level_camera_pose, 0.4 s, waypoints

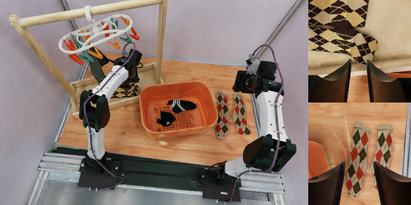R 446 714 491, 6 72 69, 100 0 -8, 50. L -115 811 592, -11 85 52, 98 1 19, 27. Camera 944, 2 87 49, 100 -2 0
R612678373506572569600500492050 L471703398489585552598501519027

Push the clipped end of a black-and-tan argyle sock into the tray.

R612678373505572569600501492051 L474717399491592539598501520004
